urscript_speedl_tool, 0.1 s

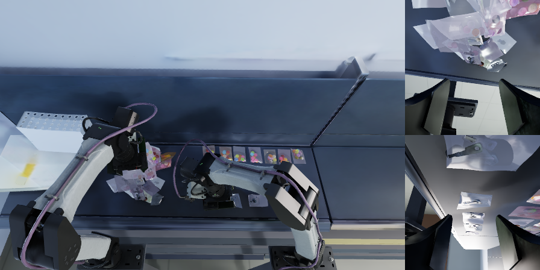R 118 858 275, 25 97 -2, -2 3 100, 59. L -219 755 334, -4 97 24, 99 0 16, 68. Camera 898, 2 85 53, 100 -2 0

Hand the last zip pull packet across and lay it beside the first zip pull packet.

speedl(in_tool([-0.131, 0.040, -0.035, 0.01, 0.19, 0.44]), a=5) # right
rq_move(81) # right
speedl(in_tool([0.000, 0.000, 0.000, 0.00, 0.00, 0.00]), a=5) # left
rq_move(56) # left
